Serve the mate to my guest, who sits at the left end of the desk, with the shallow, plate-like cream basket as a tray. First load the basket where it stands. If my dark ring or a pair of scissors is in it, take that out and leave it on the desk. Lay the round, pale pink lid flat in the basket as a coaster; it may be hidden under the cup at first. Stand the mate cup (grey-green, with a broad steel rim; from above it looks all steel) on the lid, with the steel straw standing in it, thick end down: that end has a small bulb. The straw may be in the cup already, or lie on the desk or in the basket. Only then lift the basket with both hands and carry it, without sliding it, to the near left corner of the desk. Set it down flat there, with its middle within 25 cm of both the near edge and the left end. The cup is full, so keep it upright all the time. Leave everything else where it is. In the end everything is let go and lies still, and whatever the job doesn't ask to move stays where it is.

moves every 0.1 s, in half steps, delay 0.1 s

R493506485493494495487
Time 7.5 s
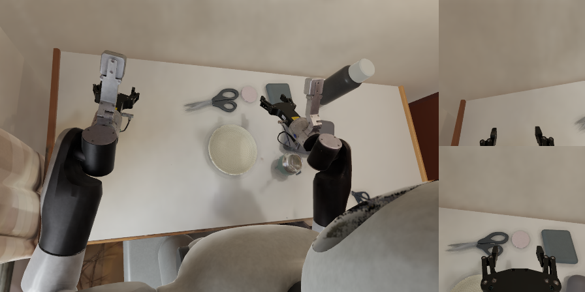C567 R600667336481556581598501522069e636661213 L486668327503559581600504494069e466656203

R485510467486488491486
R471506447480482486491
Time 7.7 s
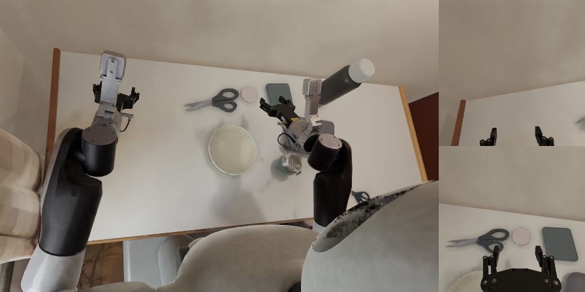C567 R599669332480561577597499526058e638660214 L486668327503559581600504494069e466656203

R465506432474476484500
R467504417468470476500e644402579
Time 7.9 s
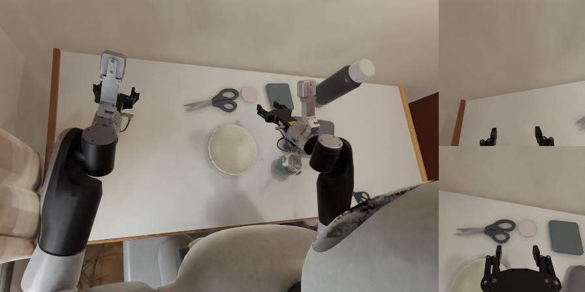C567 R596670328477566571595499531057e643657216 L486668327503559581600504494069e466656203

R465504404464466470500e629386601
R465516398459462466500e610374619
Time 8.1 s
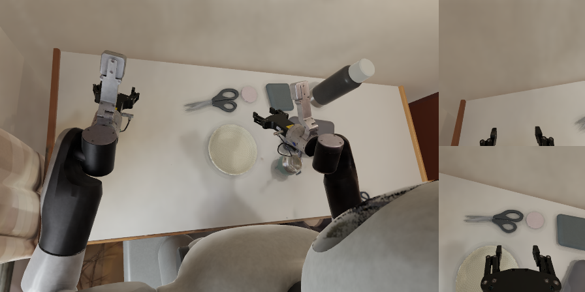C567 R592670321475573563592498538057e654650222 L486668327503559581600504494069e466656203

R468528395454458464500e581376628
R482554410452458461500e553380628
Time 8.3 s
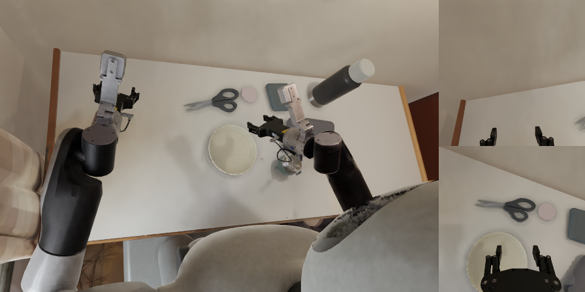C567 R585673310474584547585497552057e662639234 L486668327503559581600504494069e466656203

R493570431454460462500e526388627
R504570465467468469500e503408608
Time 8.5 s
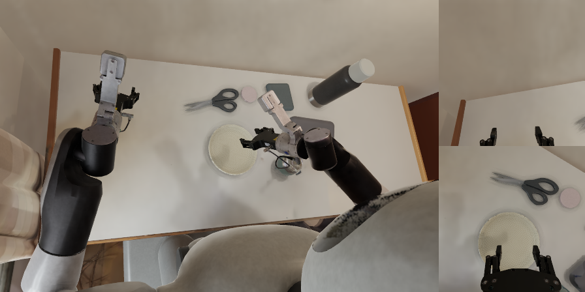C567 R583681300479594526576498565057e665630246 L486668327503559581600504494069e466656203

R500564487477474476500
R500550496483482483500
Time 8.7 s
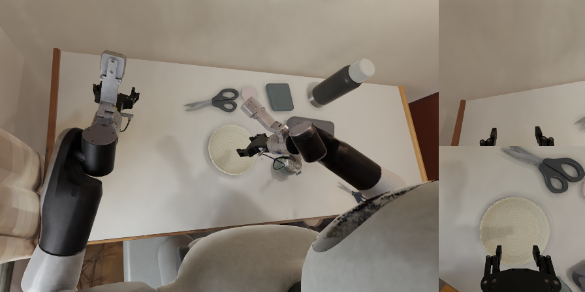C567 R584687298484597518571499571057e665624253 L486668327503559581600504494069e466656203

R494536498487486489500
R497516501494492493500
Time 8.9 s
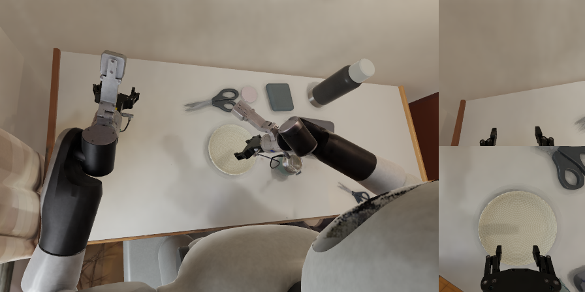C567 R583693297489599509566500575057e663619260 L486668327503559581600504494069e466656203

R499502504
R499496504
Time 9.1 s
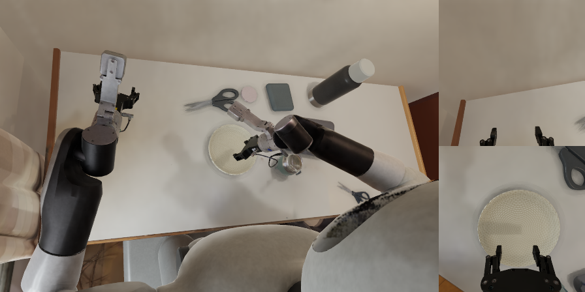C567 R583694297490599509565500576057e662618262 L486668327503559581600504494069e466656203

hold
hold
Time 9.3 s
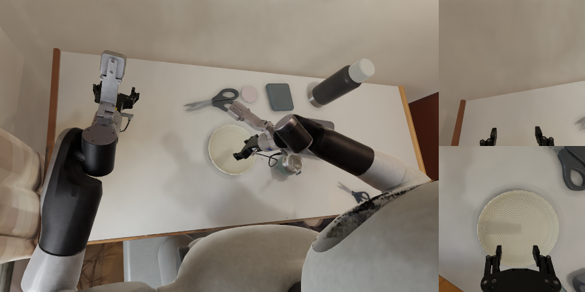C567 R583693297490599509565500576057e662618262 L486668327503559581600504494069e466656203

hold
hold
R512502530503502503513
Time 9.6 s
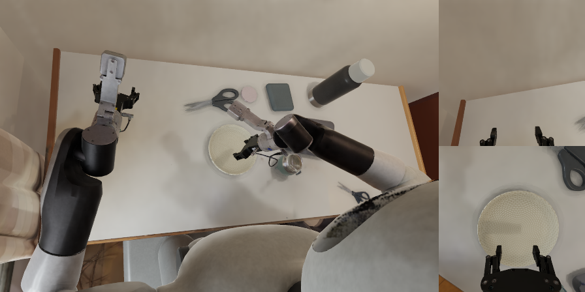C567 R583693297490599509565500576057e662617262 L486668327503559581600504494069e466656203

R524502562504502506513
R543502597506506507509
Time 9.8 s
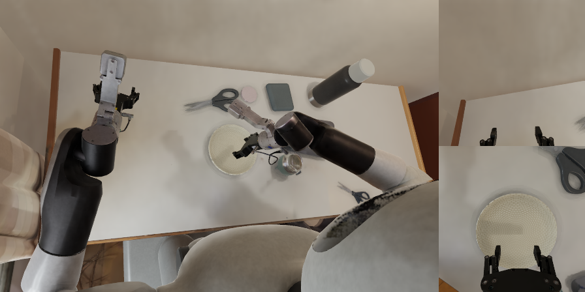C567 R584694301488599509564501576064e662616262 L486668327503559581600504494069e466656203

R550500614510508508500
R552500619510508508500
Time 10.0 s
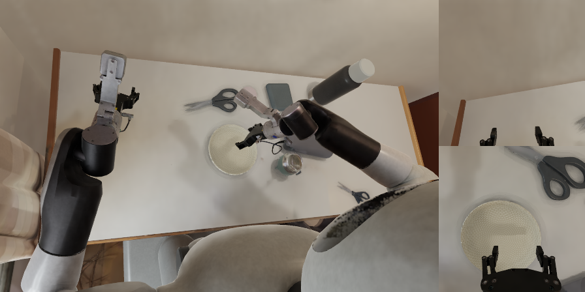C567 R588694311485598512565501576069e663614263 L486668327503559581600504494069e466656203

R550500619508508507500e492468521
R549500621508508507500e485464529
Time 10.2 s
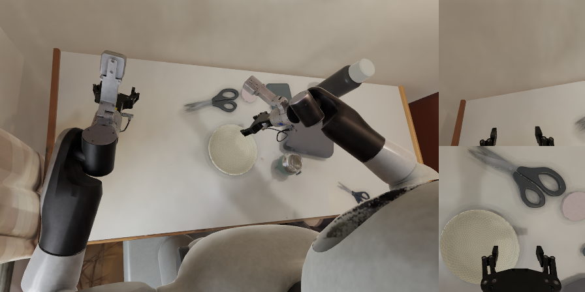C567 R593695322482597515567501574069e663611264 L486668327503559581600504494069e466656203

R550498625511506506500
R546502619510506508500
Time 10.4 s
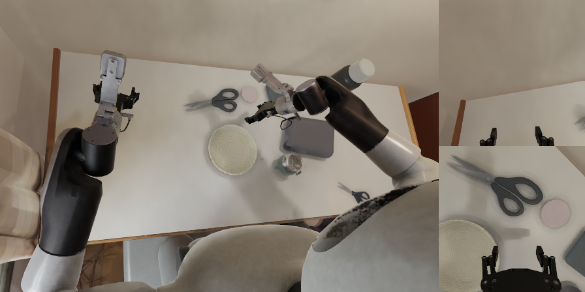C567 R599695338479596519569500572069e660608267 L486668327503559581600504494069e466656203

R542506611510504508500
R531522573507504505500
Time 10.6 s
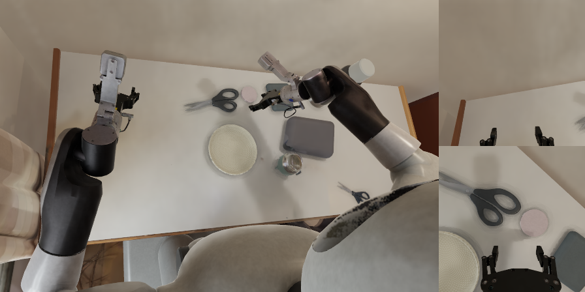C567 R602695346477595522570501571069e658607270 L486668327503559581600504494069e466656203

R514534537
R503528510
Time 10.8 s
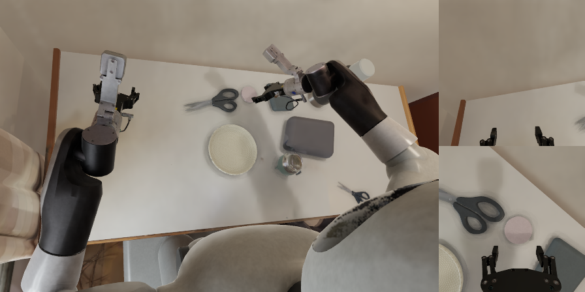C567 R605698354476594525571500570069e656608272 L486668327503559581600504494069e466656203

R500512500
hold
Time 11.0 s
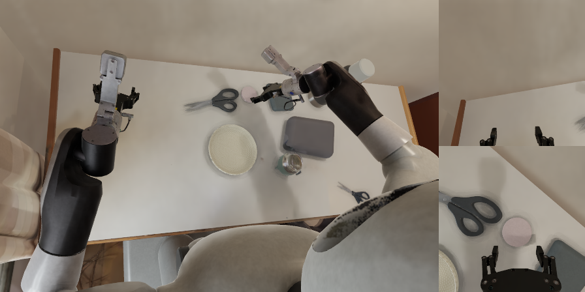C567 R605700354476594524571500570069e655609273 L486668327503559581600504494069e466656203

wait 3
R499520502
R500540504
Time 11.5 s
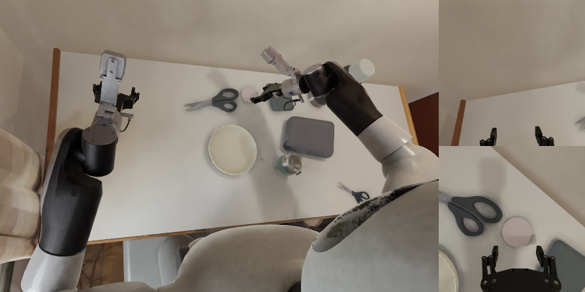C567 R605700354476594525571500570069e654609273 L486668327503559581600504494069e466656203

R499546502
R498540499
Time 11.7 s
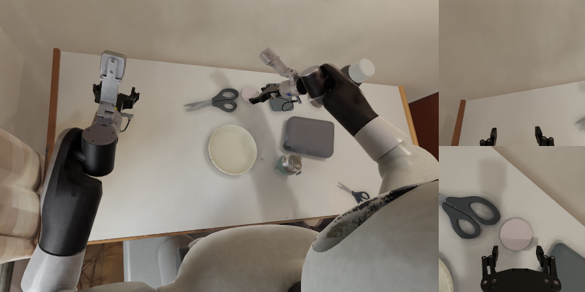C567 R605704355476594525571500570069e653611273 L486668327503559581600504494069e466656203

R492530504
R489528507
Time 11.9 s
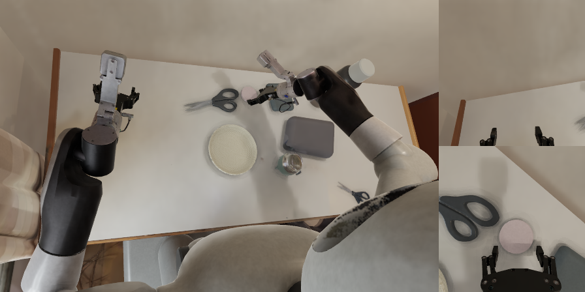C567 R605708355476594525571500570069e651612274 L486668327503559581600504494069e466656203

R483516513
R482510515
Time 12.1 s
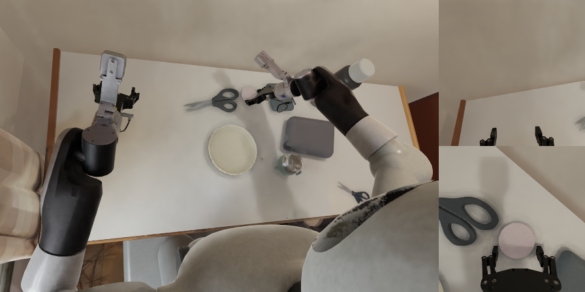C567 R604710356476594525571500570069e649614275 L486668327503559581600504494069e466656203

R480504518
R480502520
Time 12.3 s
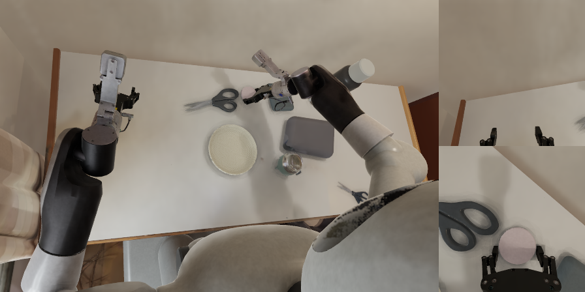C567 R601711358476594524571500570069e646614277 L486668327503559581600504494069e466656203

R486498514500500500487
R493498506500500500487
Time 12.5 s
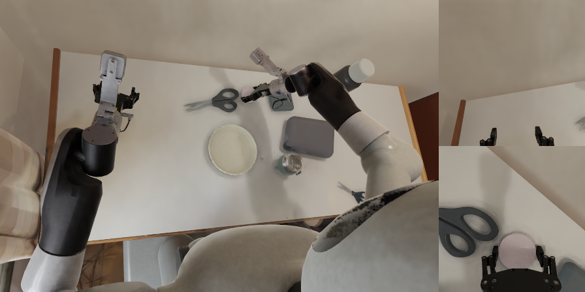C567 R600711359476594524571500570067e644615278 L486668327503559581600504494069e466656203

R500500500500500500491
R500500500500500500492
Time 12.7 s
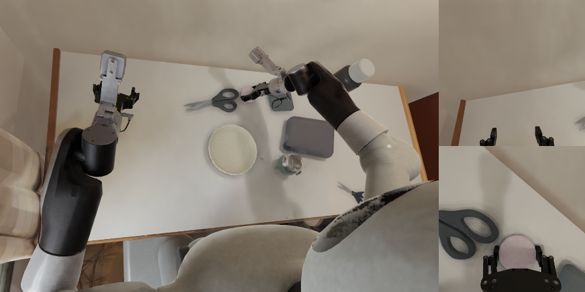C567 R600711360476594524571500570065e644615278 L486668327503559581600504494069e466656203

R500500500500500500492
R500500500500500500492
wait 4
R501466498
R499434497500496500490
R485428458502484501490
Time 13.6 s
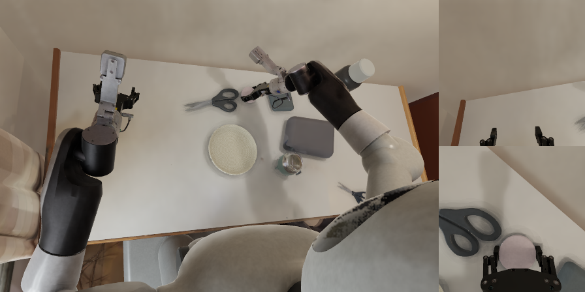C567 R599708359476594523571500571064e646613277 L486668327503559581600504494069e466656203

R471442411502472501490
R466470379500466500490
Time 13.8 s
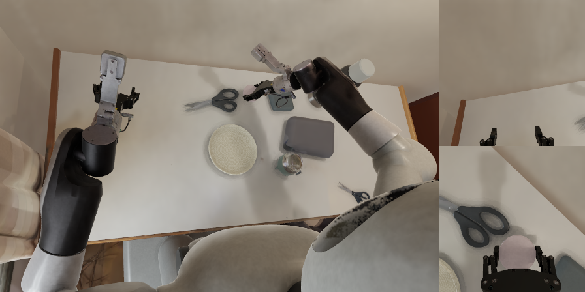C567 R596700350473594521563500578064e653609274 L486668327503559581600504494069e466656203

R463486374500464500490
R461496368500464500490
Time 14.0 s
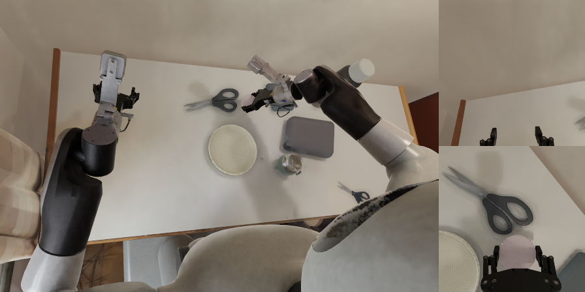C567 R593698341472594519555500583064e657607271 L486668327503559581600504494069e466656203

R460496370500464500490e541502458
R461498368500464500490e533504461
